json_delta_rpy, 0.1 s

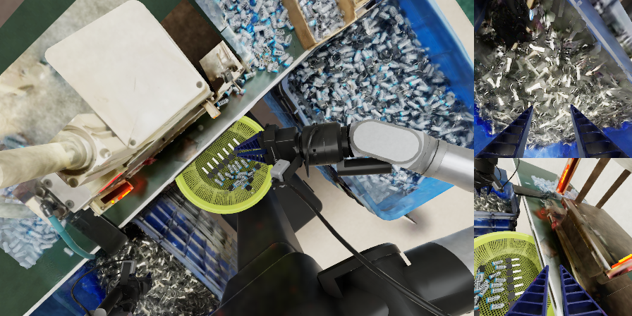R 254 -178 146, 48 80 -36, 85 -32 41, 18. L 128 451 -134, -5 5 -100, -71 -71 0, 54. Camera 324 -236 756, -13 12 -99, -68 -73 0

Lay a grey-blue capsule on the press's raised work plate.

{"right": {"position": {"x": -2.0, "y": -7.7, "z": -10.3}, "rotation": {"roll": -7.1, "pitch": -1.9, "yaw": 7.7}, "grip": 0.16}, "left": {"grip": 0.53}}
